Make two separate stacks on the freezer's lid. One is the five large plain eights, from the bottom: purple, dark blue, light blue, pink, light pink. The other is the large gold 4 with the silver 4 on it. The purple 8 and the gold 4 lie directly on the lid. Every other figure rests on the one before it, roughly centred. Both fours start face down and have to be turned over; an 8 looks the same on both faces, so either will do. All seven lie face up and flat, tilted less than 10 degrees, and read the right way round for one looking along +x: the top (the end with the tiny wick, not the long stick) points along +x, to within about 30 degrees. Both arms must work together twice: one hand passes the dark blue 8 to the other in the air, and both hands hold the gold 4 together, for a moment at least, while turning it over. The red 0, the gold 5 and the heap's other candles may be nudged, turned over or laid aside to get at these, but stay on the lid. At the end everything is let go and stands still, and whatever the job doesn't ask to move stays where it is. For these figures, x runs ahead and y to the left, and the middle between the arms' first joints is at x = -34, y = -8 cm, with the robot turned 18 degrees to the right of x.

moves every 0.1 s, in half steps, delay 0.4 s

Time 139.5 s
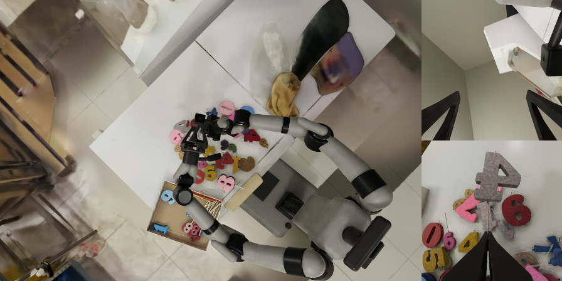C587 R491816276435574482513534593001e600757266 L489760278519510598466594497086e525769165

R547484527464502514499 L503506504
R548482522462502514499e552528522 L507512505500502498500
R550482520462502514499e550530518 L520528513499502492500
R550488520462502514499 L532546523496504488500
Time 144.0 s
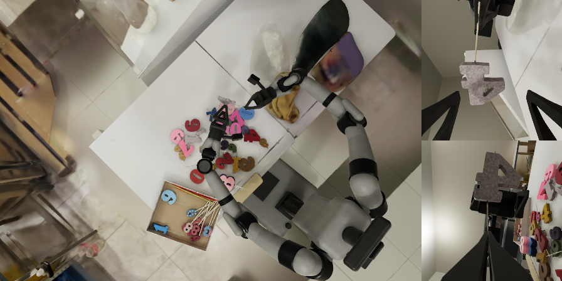C587 R537795298417481448481598495001e637773280 L517798301534514593496599487086e536785182

L507490515
L504494513
L504494510
L504492510
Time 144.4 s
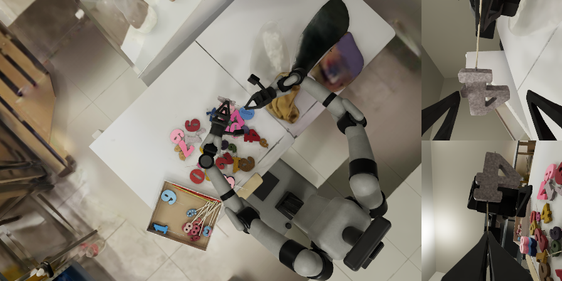C587 R537795298417481448481598495001e637773280 L519799305534513593496599488086e537783187

L502490510
L501492508500500500460
L501490504502500502460
L500494500500500502460
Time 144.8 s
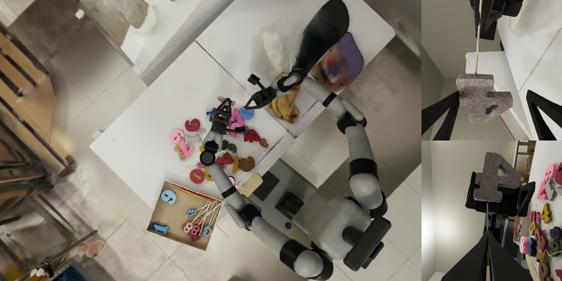C587 R537795298417481448481598495001e637773280 L520799307534513593496599488086e538781190

L498496498500502502460
L496494499500500502460
L498496500500500500460e502504500
L496496499
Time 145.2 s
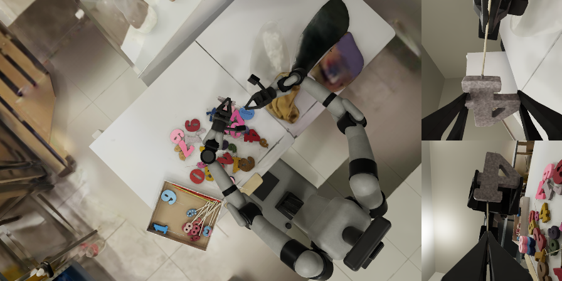C587 R537796298417482448481598496001e637773280 L520798308534512593496599488061e539780191

hold
hold
hold
R500502500500500498524
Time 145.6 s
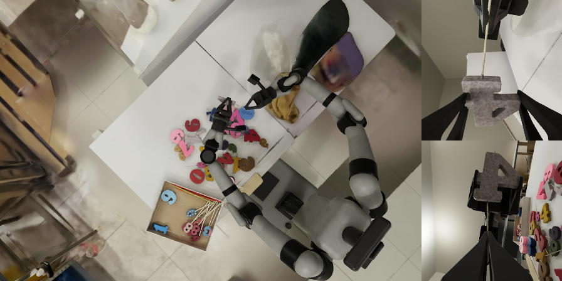C587 R537796298417481448481598495001e637773280 L520798308534512593495599489061e539780191

R502500500500500500524
R502500500500500500517
L504502499
R505500503 L504502499
R509502507
